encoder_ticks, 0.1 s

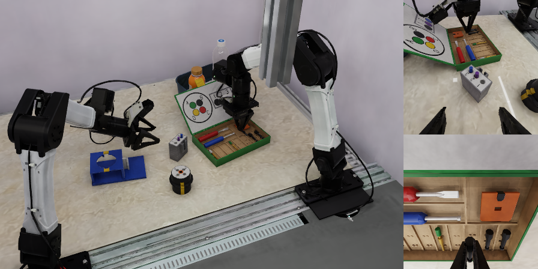R joints 25 109 80 -64 -1 14, 300 -253 53, -8 -1 -100, 20 -98 -1, 10. L joints -32 113 68 -3 53 41, 315 38 100, -9 -89 -45, -100 9 1, 60. Camera -643 245 909, 72 -27 -64, -36 -93 -1
2335,3294,2959,1315,2031,2202,10,1682,3335,2824,2019,2648,2511,60

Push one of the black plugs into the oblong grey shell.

2393,3172,2913,1345,2051,2242,0,1682,3335,2824,2019,2648,2511,60
